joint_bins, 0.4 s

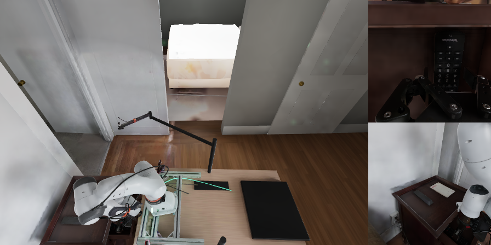R joints 40 57 -20 -154 -30 214 53, 251 99 150, 0 0 -100, -2 100 0, 66. Camera -218 537 1647, 2 -72 -69, -100 -3 0

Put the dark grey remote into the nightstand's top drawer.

109 40 125 93 103 71 123 191
